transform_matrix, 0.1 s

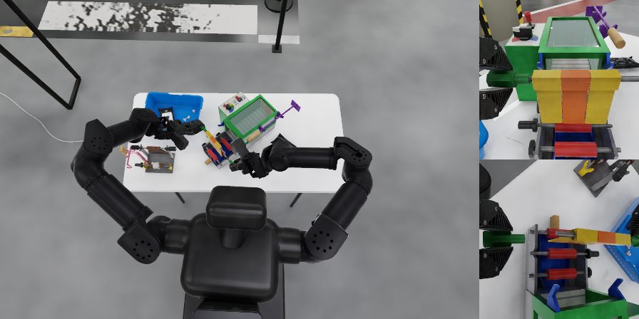R 365 29 164, 26 43 -86, 72 -68 -12, 22. L 541 208 198, 51 -59 -63, -43 46 -78, 23. Camera -40 -22 1294, 36 2 -93, 6 -100 0
right matrix: 0.642 0.720 0.263 0.365 0.591 -0.684 0.428 0.029 0.488 -0.119 -0.865 0.164; gripper: 0.022
left matrix: -0.743 -0.430 0.513 0.541 -0.669 0.455 -0.587 0.208 0.019 -0.780 -0.626 0.198; gripper: 0.023

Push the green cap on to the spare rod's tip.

right matrix: 0.680 0.676 0.283 0.367 0.539 -0.723 0.432 0.035 0.497 -0.141 -0.856 0.202; gripper: 0.000
left matrix: -0.742 -0.429 0.515 0.541 -0.670 0.454 -0.587 0.208 0.018 -0.781 -0.624 0.198; gripper: 0.000
